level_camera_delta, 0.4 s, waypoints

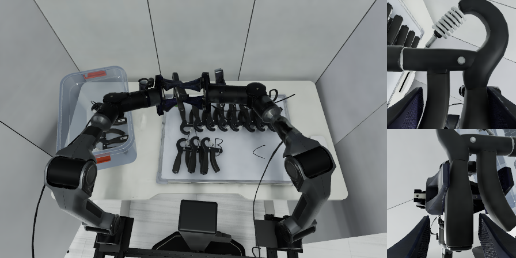R -34 621 468, -98 14 17, 8 94 -34, 47. L -61 660 502, 87 25 42, 6 -91 41, 58. Camera 961, -1 88 47, 100 1 0

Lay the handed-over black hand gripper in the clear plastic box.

R536532462493496466501 L379502499478476542459
